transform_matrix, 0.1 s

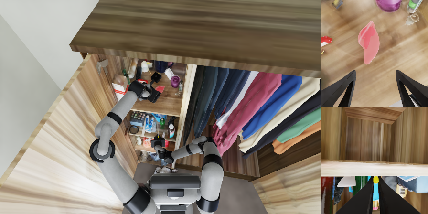R 422 77 -379, 89 1 -46, -4 100 -5, 7. L 488 91 62, 46 -30 -84, -62 -78 -6, 66. Camera -107 44 860, 54 1 -84, -1 -100 -2
right matrix: -0.460 -0.040 0.887 0.422 -0.063 0.998 0.012 0.077 -0.886 -0.050 -0.462 -0.379; gripper: 0.007
left matrix: 0.632 -0.623 0.461 0.488 -0.550 -0.780 -0.300 0.091 0.546 -0.064 -0.835 0.062; gripper: 0.066

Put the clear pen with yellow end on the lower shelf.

right matrix: -0.447 -0.023 0.894 0.424 -0.049 0.999 0.001 0.077 -0.893 -0.043 -0.448 -0.378; gripper: 0.000
left matrix: 0.637 -0.620 0.457 0.494 -0.547 -0.782 -0.298 0.089 0.542 -0.060 -0.838 0.061
